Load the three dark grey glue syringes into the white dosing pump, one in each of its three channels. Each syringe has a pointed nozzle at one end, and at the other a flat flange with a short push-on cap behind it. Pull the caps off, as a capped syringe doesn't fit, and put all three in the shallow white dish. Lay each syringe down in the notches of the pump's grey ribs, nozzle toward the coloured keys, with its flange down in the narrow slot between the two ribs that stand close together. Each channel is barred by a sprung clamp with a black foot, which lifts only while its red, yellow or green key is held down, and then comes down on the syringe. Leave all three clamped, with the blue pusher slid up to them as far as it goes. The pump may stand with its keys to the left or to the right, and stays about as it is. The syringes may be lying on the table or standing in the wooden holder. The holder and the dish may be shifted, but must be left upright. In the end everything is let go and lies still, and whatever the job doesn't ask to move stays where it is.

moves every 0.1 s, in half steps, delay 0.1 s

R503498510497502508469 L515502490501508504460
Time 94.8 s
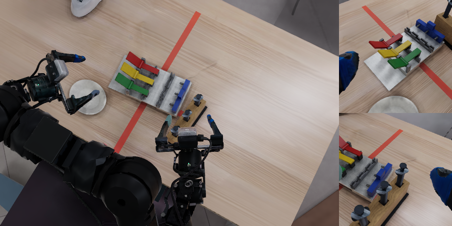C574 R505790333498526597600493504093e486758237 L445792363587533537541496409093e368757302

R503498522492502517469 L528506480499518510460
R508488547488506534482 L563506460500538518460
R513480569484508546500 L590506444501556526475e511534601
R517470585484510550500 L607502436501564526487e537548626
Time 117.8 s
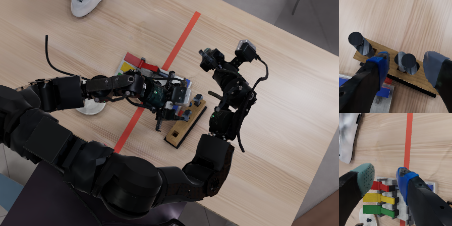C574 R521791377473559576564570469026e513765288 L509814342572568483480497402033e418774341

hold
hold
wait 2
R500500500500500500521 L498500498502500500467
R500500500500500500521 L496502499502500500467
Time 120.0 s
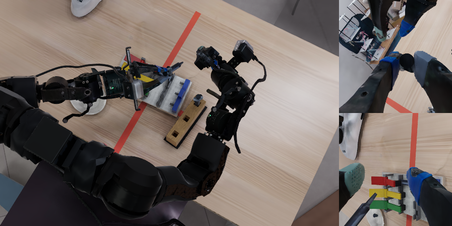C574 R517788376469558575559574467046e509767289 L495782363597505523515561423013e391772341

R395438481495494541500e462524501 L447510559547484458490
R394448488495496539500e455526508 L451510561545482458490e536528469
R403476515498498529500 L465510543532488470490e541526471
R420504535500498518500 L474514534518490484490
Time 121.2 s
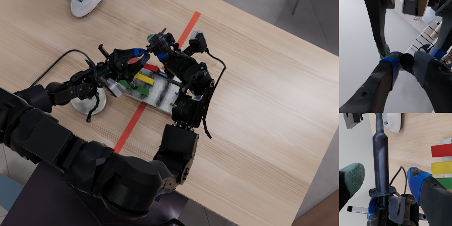C574 R485784382448549570533587464046e496773296 L482781376587459528549574455013e398777333

R504496503
R504496503
R502496504
hold
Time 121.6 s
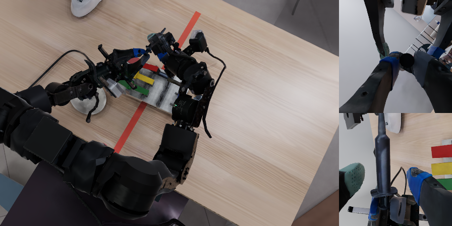C574 R485784382448549570533587464046e496773296 L482782376587459528550574455013e397777332

hold
hold
hold
R500500498500500500460
R498500496500500500460
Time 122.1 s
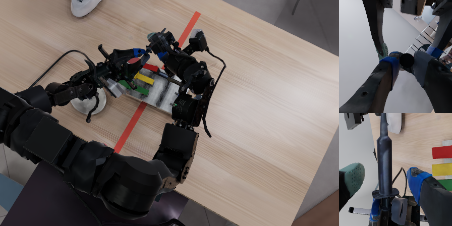C574 R485783383448549570534587464046e496773297 L482782376587459528550574455013e398777332

R498500498500500500469
R498500498500500502487
R500500500500500502488 L498500496
R502502502500500502488 L495500493
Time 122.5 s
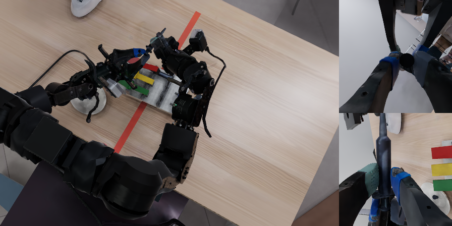C574 R485784383448549570534587464013e496773297 L482781376587459528550574455013e398777332

R505500509 L488498483e493504475
R510502515 L483496474e487504465
R523504521503500492490 L479494464
R540506527506498483490 L480494452504506498490
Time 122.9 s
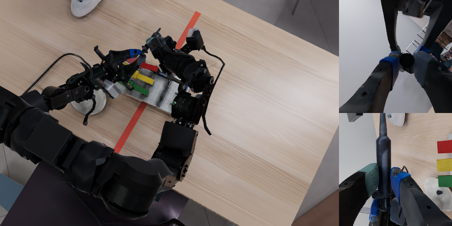C574 R482784383442547567532588466013e496772298 L479782375586460532551573455013e395777327

R548516512511486460490 L463510448483504510490
R516524480510460450490 L443532479457488526490
R510530470509454444490 L435544482446486533490e418460446
R514530468507454445490 L438540490444486534490e430456455
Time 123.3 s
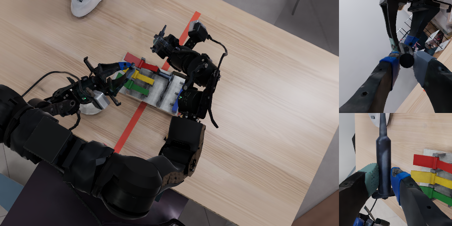C574 R487788383446557562560578481013e501769300 L471787368589477539544569442013e384774320

R514530468507452447490 L437540494444484534490
R514528470509452446490 L436540492444486534490
R514526470509452448490 L438540490442486534490
R512526468510452450490e534480485 L438540492444486534490
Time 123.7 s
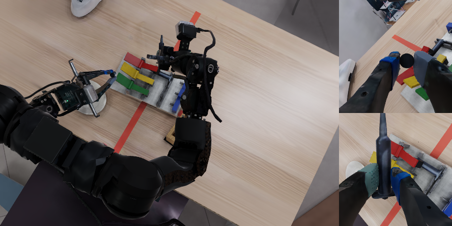C574 R488795376452573548586550510013e506766298 L457798367584519551537548421013e371765314

R512528468510452452490e534482481 L438540490446486533490
R516530468512452450490 L436542492446486535490
R514528468512452454490 L438540492444486535490
R508528467511450458490 L439538494446486533490
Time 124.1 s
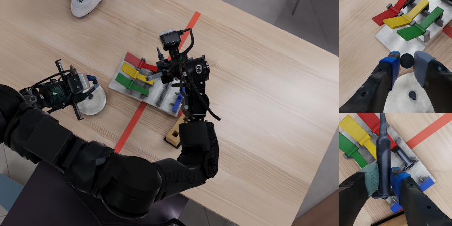C574 R490802369464584540588516545013e511764295 L444809364569559542538520410013e365757315

R508532467513452458490 L439542494446486533490
R506534465513452460490 L437548498446486535490
R503538459511452460490e532478468 L455564508461490527490
R505540459513454460490e534472467 L471582512475492521490
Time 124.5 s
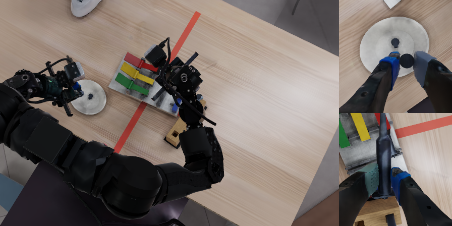C574 R492808364477589540567485572013e514762291 L431820361549586518546493411013e365757320

R512556466512462468490 L490586503483494512490e539548505
R511570476512472480490 L504578503492498503490
R503566479503486492490 L506556503
R499554478494498499490e502498502 L502536502
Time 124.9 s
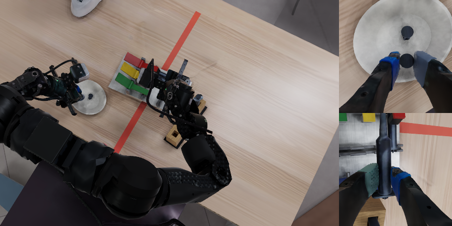C574 R495818360484588545542465584013e518760287 L429835361542590511549487414013e371764322

R497526492e505494505 L502516504
R500508498 L502506502
R502496504
hold
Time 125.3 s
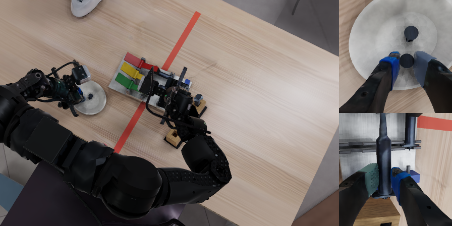C574 R495824357485589542542467585013e518760287 L429838361542590510549487414013e373766322

hold
hold
hold
hold
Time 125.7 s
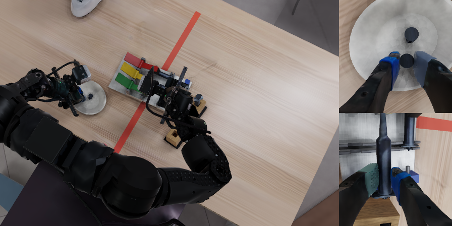C574 R495824358485589543542467584013e518760287 L430838361542590510549487414013e373766322

L500500500500500502522
L500500500500500500522
L500500500500500500516
hold
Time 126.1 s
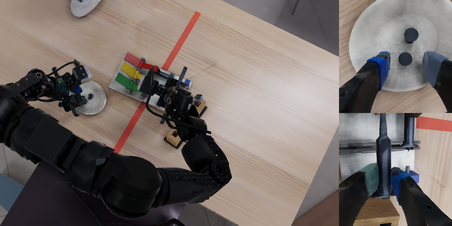C574 R494824358485589543542467584013e518760287 L430838361542590510549487414032e373766322

hold
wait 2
L500480500
L500460500
L523430521503504496500
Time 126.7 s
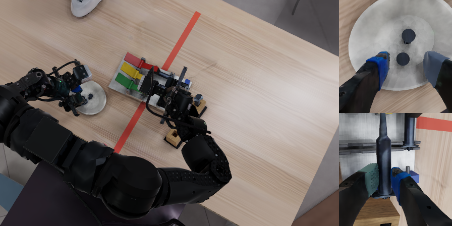C574 R494824358485589543542467584013e518760287 L430836361542590510548487413033e373766323

L543410539503506494500
L580418570506512487500
L601438592508514483500
L609470591504512485500
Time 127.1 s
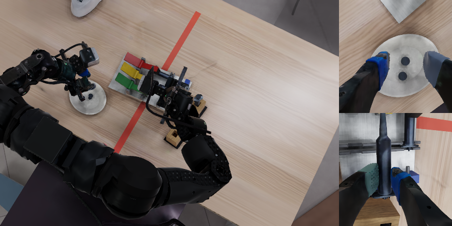C574 R494824358485589543542467584013e518760287 L441821370547588508542486411033e377767330

L604490587503508490500
L574504561
L546512540
L515530520
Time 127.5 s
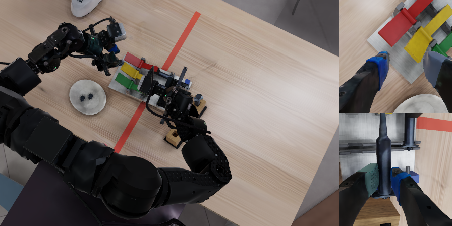C574 R494824358485589543542467584013e518760287 L460819385554584507537484408033e393772342

L501542506
L486562504
L484578502
L486572498
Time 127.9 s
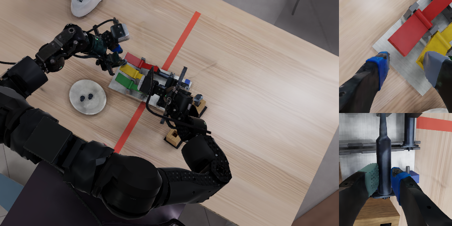C574 R494824358485589543542467584013e518760287 L461828388555583508537485408033e397772343

L491556495
R493512511 L498528496
R485524522502498500490 L496512497e495492511
R468536532 L496506499e492490513
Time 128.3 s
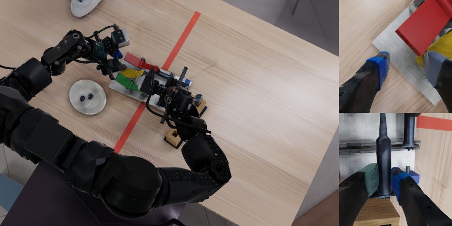C574 R495825358485589543543467584013e517760288 L460836387554584507537484409033e399773343

R455540538502496500490 L494506499
R455530530 L494504499
R464518519 L494504499
R483506510 L496502499
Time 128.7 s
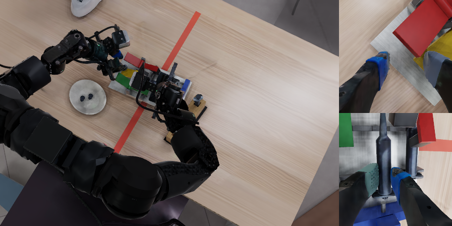C574 R488832364484589543541466584013e512764295 L460837387554584507536484408033e399772345

R494504503
hold
hold
hold
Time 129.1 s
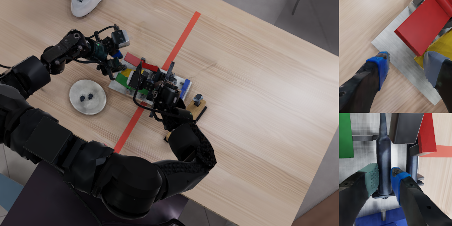C574 R487832365484589544541466585013e510764296 L460836387554584507537484408033e399772345

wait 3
R502502500
R502506498
R502512498
R500516498
R500514498
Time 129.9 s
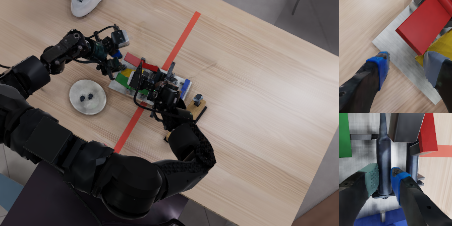C574 R487833365485588544541465584013e510765296 L460837388554584507537484408033e398772345

R500512498
R500508498
R502504500
hold
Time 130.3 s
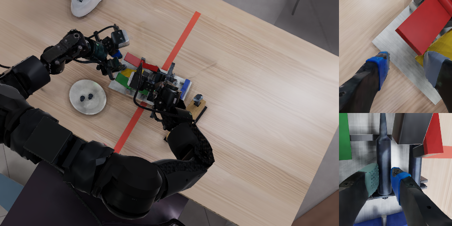C574 R487835365484589544541465584013e509765297 L460837388554584507537484408033e398772345

hold
hold
R502502498500500500514
R502502498500500500514
R502502498500500500510
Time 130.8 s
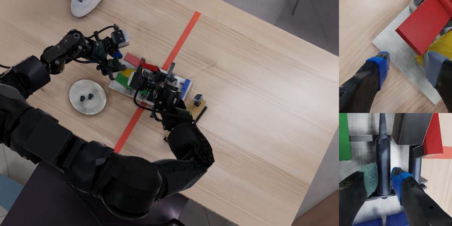C574 R487835366484588544541465584020e509765297 L460837388554584507537484408033e398772345

hold
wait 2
R497492494
R495482493
R501452478 L500494500
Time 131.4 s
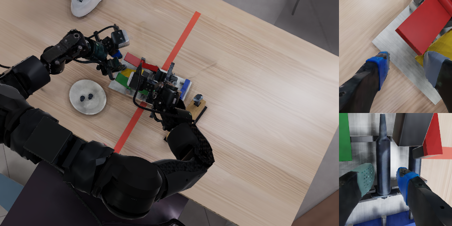C574 R486834365485588544540465584026e510765296 L460837388554584507537484408033e398772345

R509426462 L500488500
R541410491498518516500 L498472502
R568406523494536533500 L496460502
R589406561495548539500 L499446504
